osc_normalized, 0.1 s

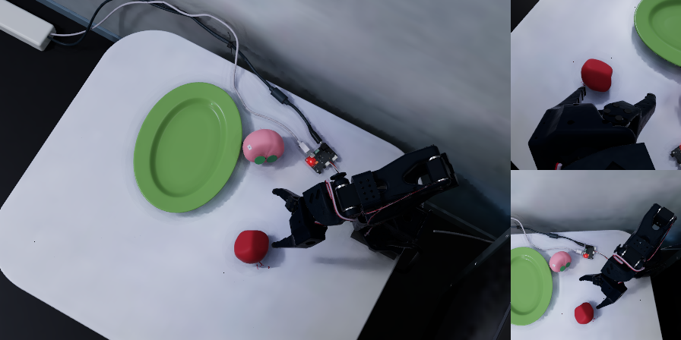R 121 117 71, 45 44 -78, 58 -80 -12, 73. Camera -6 416 1382, 15 -27 -95, -88 -48 0

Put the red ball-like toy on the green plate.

[-0.001, 0.036, -0.008, -0.046, -0.046, 0.122, -0.27]
